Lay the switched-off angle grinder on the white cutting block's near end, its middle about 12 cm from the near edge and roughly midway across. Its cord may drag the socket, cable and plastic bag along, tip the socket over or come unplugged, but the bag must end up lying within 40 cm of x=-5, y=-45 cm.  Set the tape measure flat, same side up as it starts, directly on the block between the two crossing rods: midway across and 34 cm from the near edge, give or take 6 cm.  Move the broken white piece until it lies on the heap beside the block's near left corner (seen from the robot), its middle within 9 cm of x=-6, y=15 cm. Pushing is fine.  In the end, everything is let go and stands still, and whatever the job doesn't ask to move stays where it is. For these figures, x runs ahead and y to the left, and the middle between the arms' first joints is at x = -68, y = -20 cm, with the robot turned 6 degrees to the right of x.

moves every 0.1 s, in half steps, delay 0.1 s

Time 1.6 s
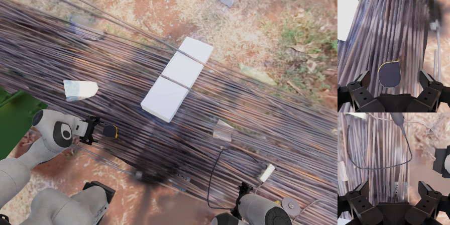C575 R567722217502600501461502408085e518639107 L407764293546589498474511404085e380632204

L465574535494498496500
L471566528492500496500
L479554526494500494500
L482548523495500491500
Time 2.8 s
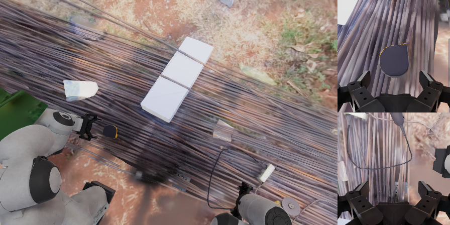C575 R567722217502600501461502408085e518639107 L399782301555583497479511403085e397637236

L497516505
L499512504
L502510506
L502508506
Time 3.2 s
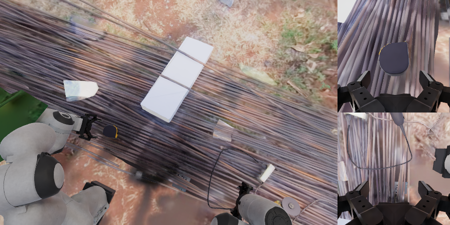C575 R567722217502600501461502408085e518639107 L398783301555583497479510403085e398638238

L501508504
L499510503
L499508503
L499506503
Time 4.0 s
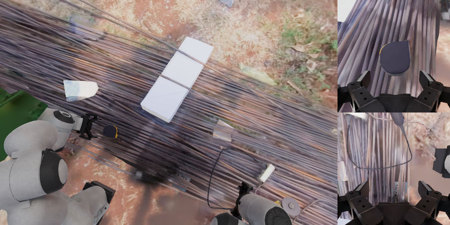C575 R567722217502600501461502408085e518639107 L398785302556582496479510403085e400639241

L501496497
L501496497
L501496497
L501496497
L501496497
L501496497
L501496497
L501496497
L501496497
L501496497
L501496497
L501496497
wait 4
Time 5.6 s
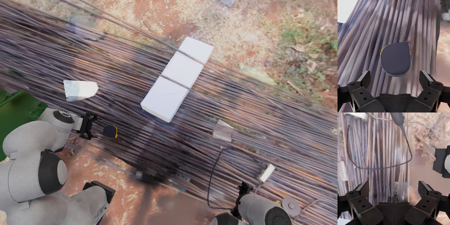C575 R567722217502600501461502408085e518639107 L398784302557582497479510403085e399639240

hold
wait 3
L518520503484502497500
L537538503470504493500
L551562500471504495500
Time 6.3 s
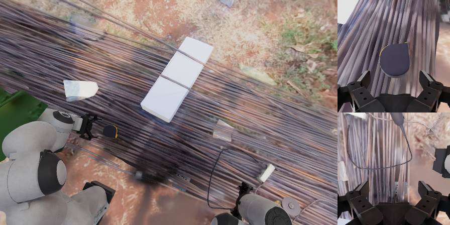C575 R567722217502600501461502408085e518639107 L400784301559581495480509402085e400639241

L553588502477504501500
L535582505482502504500
L530578503489502504500
L523570507492500502500
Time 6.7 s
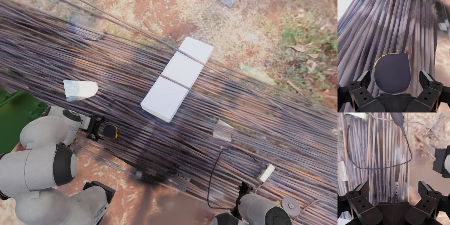C575 R567722217502600502461502408085e518639107 L408791299560579487478500402085e405643247

L520558510
L516550510
L510542511
L504536513
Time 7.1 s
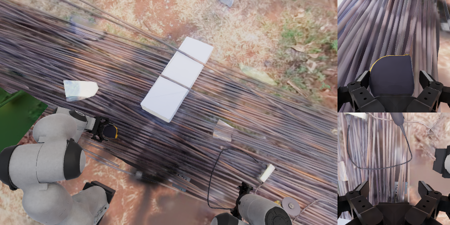C575 R567722217502600502461502408085e518639107 L411796298560579485479498402085e408647251

L501530515
L499528515
L496526514
L498526513
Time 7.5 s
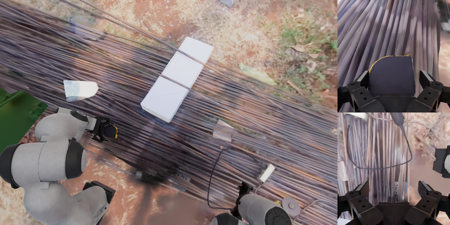C575 R567722217502600502461502408085e518639107 L412797298560579485479498402085e409648252

L497524511499502503460
L498520507499502503460
L499514504498502501460
L498502501500500500460
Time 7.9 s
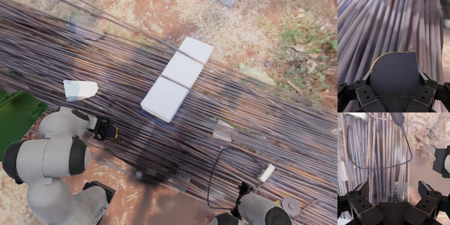C575 R567722217502600502461502408085e518639107 L412799300559579485478498402072e410649255

L500500500
hold
L500500500500500500514
hold
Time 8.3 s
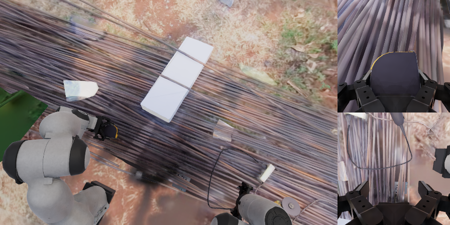C575 R567722217502600502461502408085e518639107 L412799300559579485478498402072e410650255

L500494500500500500460
L500490500500500500460
L502476499500500500460
L502464499500500500460
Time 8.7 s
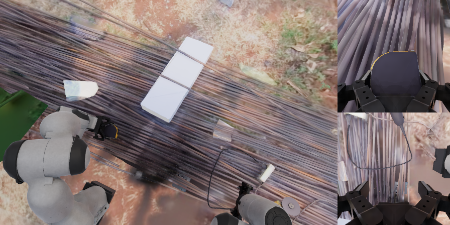C575 R567722217502600502461502408085e518639107 L412800300559579485478498402073e410650255

L507440502500500500460
L511416503500500500460
L516394503498500501460
L521380501
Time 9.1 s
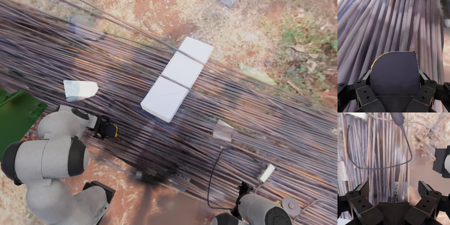C575 R567722217502600502461502408085e518639107 L411797302558580485477498403071e409648253

L519400494
L516426484
L510454472
L506470467
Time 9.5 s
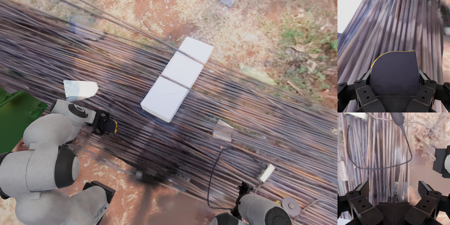C575 R567722217502600502461502408085e518639107 L413787306559580486478500403071e406643246

L504476467
L505476471
L506472479
L510472491
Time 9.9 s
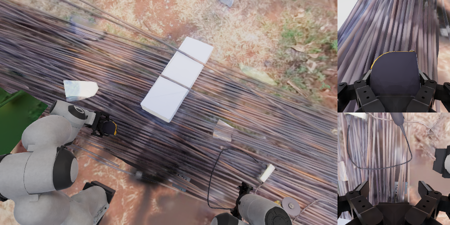C575 R567722217502600502461502408085e518639107 L413787302558580484478497403071e405642244

L508474499
L506482504
L501492504
hold
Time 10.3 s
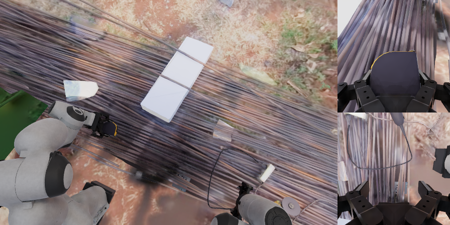C575 R567722217502600502461502408085e518639107 L414783301559579485478498402071e403639241

L496506501
L497508503
L497508503
L497508503
L497508503
L497508503
L497508503
L497506503
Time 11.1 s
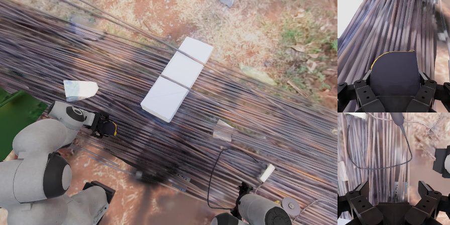C575 R567722217502600502461502408085e518639107 L414783301559579485478498402071e403639240

L499504504
L500502506
L501500508
L502498506
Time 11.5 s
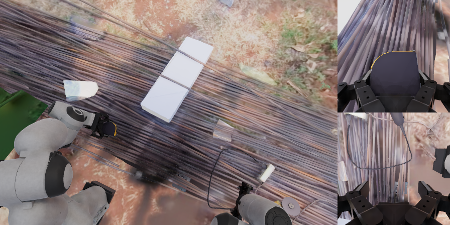C575 R567722217502600502461502408085e518639107 L414783301559580485478497402071e403639241

L503498503
hold
hold
hold
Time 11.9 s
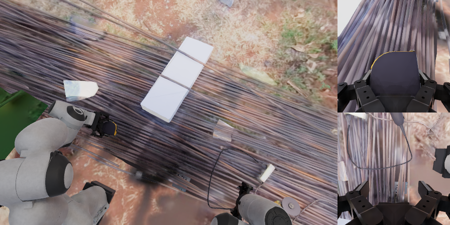C575 R567722217502600502461502408085e518639107 L414783302558580485478498403071e403640241

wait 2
L513482508499494504490
L527466518497488511490
L553436533495478523490
L576408545495472531490
L597386550497468535490
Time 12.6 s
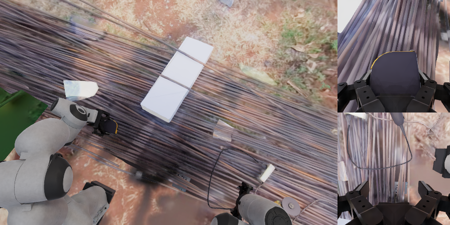C575 R567722217502600502461502408085e518639107 L416781305552584485484492402071e403638238

L605378552499466534490
L597394546499466530490
L583416542500468525490
L567440539499472523490
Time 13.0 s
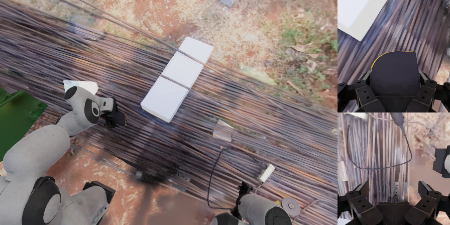C575 R567722217502600502461502408085e518639107 L431766313537592489501488401071e400634228

L564460542501474523490
L570468547503476522490
L576472551503476522490
L558484542503482516490
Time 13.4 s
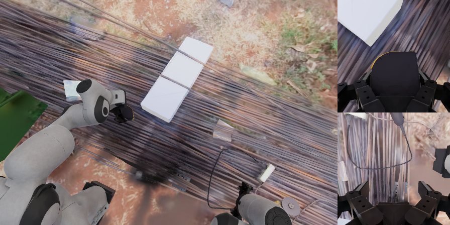C575 R567722217502600502461502408085e518639107 L441758318528596493515488402071e402634226

L559494546503482516490
L563498551502480518490
L571498557502476520490
L559498546503482516490
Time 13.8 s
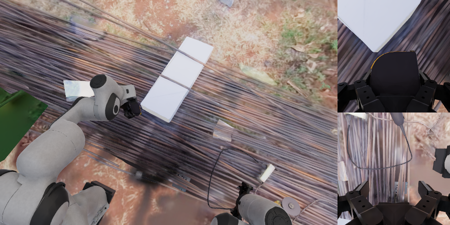C575 R567722217502600502461502408085e518639107 L450756324521598496525490404071e407635229

L566498548501484516490
L566498552500482519490
L572496560501478521490
L559496550501484516490
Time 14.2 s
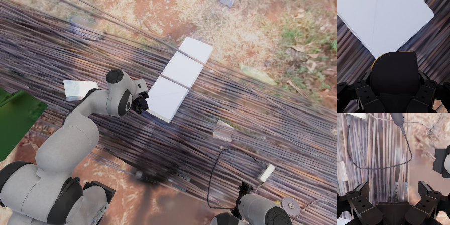C575 R567722217502600502461502408085e518639107 L459756330513599497535493406071e415639233

L562498553503484516490
L563502557502482518490
L568500566502480520490
L556498555503484516490
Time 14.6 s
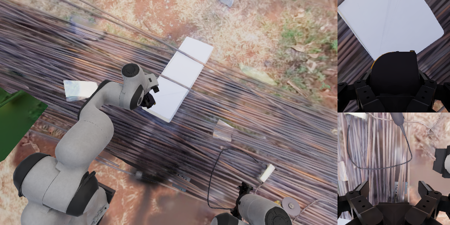C575 R567722217502600502461502408085e518639107 L468757337506600498543495410071e423644238

L560500562509482503490
L564504565515480493490
L563502564517478486490
L571502569518476479490
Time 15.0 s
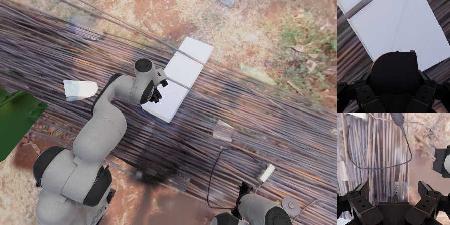C575 R567722217502600502461502408085e518639107 L476758345503600502550500413071e430650243

L575504574519474475490
L574504577517474475490
L573508581517474475490
L574508585519472475490
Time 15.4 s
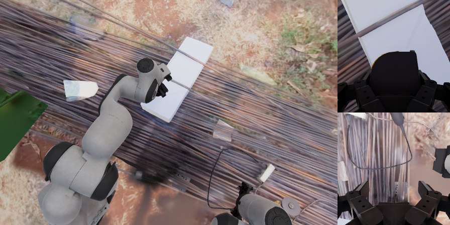C575 R567722217502600502461502408085e518639107 L485760355512599511559502420071e434654246

L575508589519472475490
L577510588521474474490
L578510590520474472490
L578508590520474472490
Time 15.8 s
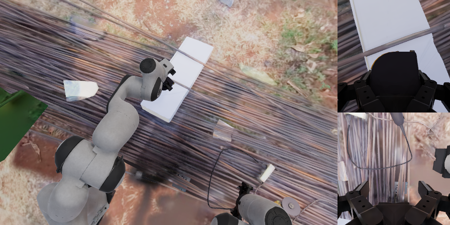C575 R567722217502600502461502408085e518639107 L493763366520596521569501427071e438661251

L577508593520474472490
L577506595520472472490
L577506593520472472490
L577512593521474474490
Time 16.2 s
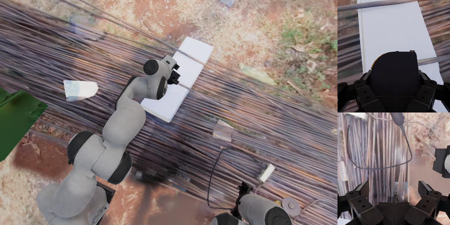C575 R567722217502600502461502408085e518639107 L502766377527591532577499436071e441671257

L574518591521476474490
L562512574517482480490
L557520570513488483490
L553526565509492489490
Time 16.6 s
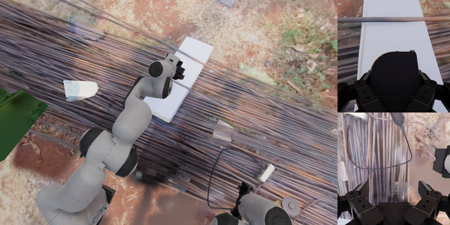C575 R567722217502600502461502408085e518639107 L510772387531586541583497444071e445683262

L543512553507494489490
L541516548506496492490
L539516542506498492490
L538516538504498494490
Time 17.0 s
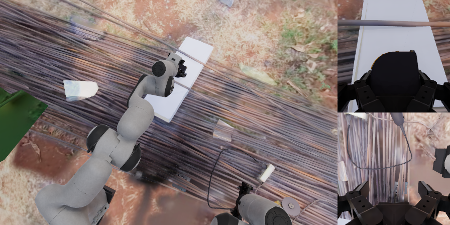C575 R567722217502600502461502408085e518639107 L514778393532585543584496446071e445695266

L533508531504498494490
L529506524505498496490
L523502518507498496490
L519494513506498498490
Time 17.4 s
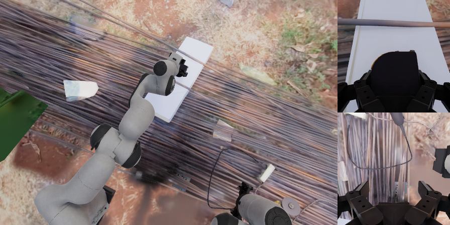C575 R567722217502600502461502408085e518639107 L516783396533584542584494446072e444704269

L518492509506498498490
L515498508
L515500506
L515506506
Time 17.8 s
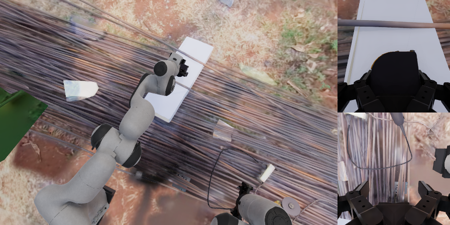C575 R567722217502600502461502408085e518639107 L516783397534584543584494446072e444706269

L512512504
L512516504
L511516503
L511514503
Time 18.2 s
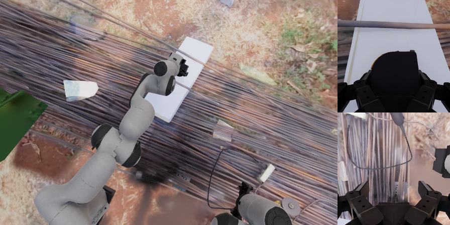C575 R567722217502600502461502408085e518639107 L517783397534583543584494446072e444707269

L511514501
L511514501
L511514501
L509514501
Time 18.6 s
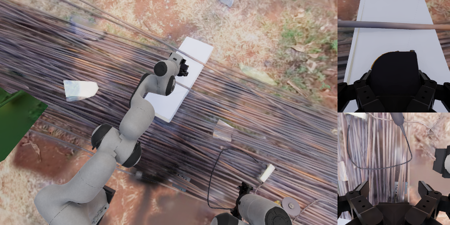C575 R567722217502600502461502408085e518639107 L517783397534583544584494446072e444707270

L508514499
L508514499
L508514499
L508510499
L508504499
L508504499503500501514
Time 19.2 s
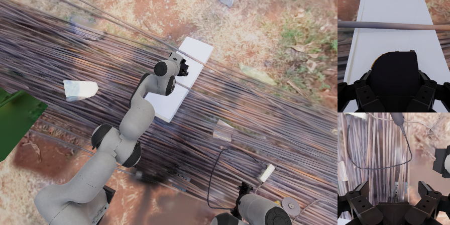C575 R567722217502600502461502408085e518639107 L517783398534583544584494446072e444707270

L508504499503500501513
L508504499503500501513
L508504499503500501509
L509498501
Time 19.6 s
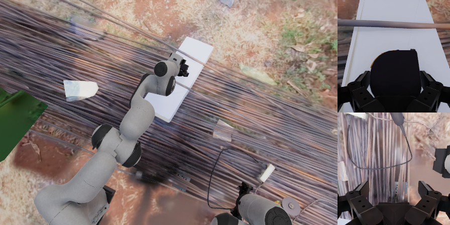C575 R567722217502600502461502408085e518639107 L517784397534583544584494446085e444708270

L509492501
L505490503
L503492501
L500496500
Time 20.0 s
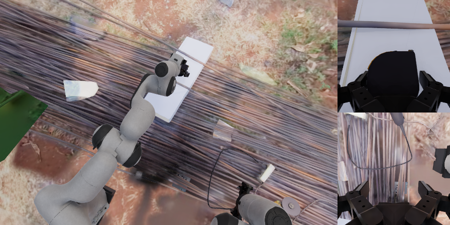C575 R567722217502600502461502408085e518639107 L518784397534583544584494446085e444709270

hold
hold
L490478489
L480456477
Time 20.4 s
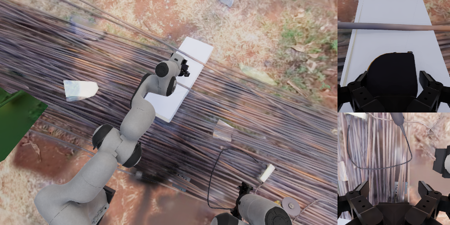C575 R567722217502600502461502408085e518639107 L518783398534582545584495446085e444708269

L467436463
L453422448
L445414436492502502500
L454436437492504501500
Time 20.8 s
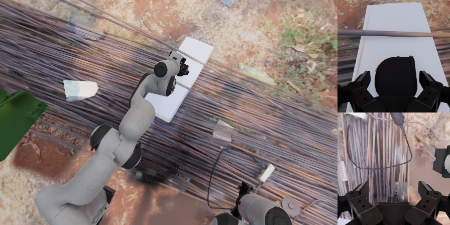C575 R567722217502600502461502408085e518639107 L516775398533581548585496447085e445700267

L442450433485510507500
L429462431481516513500
L421468431476520516500
L411468434473522519500
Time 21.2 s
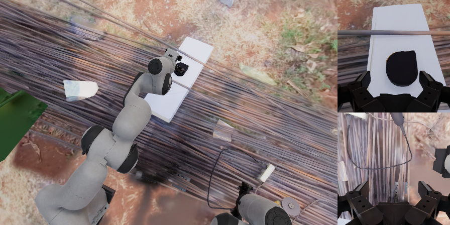C575 R567722217502600502461502408085e518639107 L508767393531584545584498446085e443684264

L404466437473524521500
L400468440475524521500
L424478447480520515500
L426480447480522515500
